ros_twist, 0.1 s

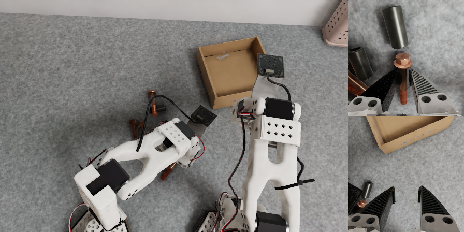R 184 -153 117, 33 -4 -94, -15 -99 -1, 30. L 130 -34 16, -1 0 -100, -58 -81 1, 10. Camera -2 -6 557, 40 -2 -92, 1 -100 2

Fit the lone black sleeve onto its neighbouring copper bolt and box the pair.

right_twist: {linear: {x: 0.000, y: 0.000, z: 0.000}, angular: {x: 0.00, y: 0.00, z: 0.00}}
right_gripper: {position: 0.030}
left_twist: {linear: {x: -0.004, y: 0.004, z: 0.141}, angular: {x: 0.05, y: 0.04, z: 0.00}}
left_gripper: {position: 0.000}
